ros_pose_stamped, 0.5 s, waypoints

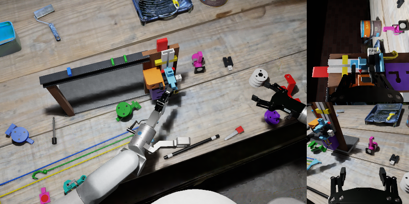R 378 -428 220, 83 46 -31, 44 -89 -15, 68. L 475 -136 207, 69 -73 0, 0 0 -100, 27. Camera 119 34 1067, 37 -12 -92, -31 -95 0
right_pose: {position: {x: 0.3776, y: -0.4278, z: 0.2197}, orientation: {x: -0.798, y: -0.141, z: -0.553, w: 0.192}}
right_gripper: {position: 0.0676}
left_pose: {position: {x: 0.4751, y: -0.1359, z: 0.2069}, orientation: {x: -0.260, y: 0.657, z: -0.656, w: 0.264}}
left_gripper: {position: 0.0269}

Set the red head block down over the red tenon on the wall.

right_pose: {position: {x: 0.3687, y: -0.4777, z: 0.1850}, orientation: {x: -0.874, y: -0.090, z: -0.456, w: 0.144}}
right_gripper: {position: 0.0687}
left_pose: {position: {x: 0.4747, y: -0.1361, z: 0.2067}, orientation: {x: -0.260, y: 0.658, z: -0.656, w: 0.263}}
left_gripper: {position: 0.0268}
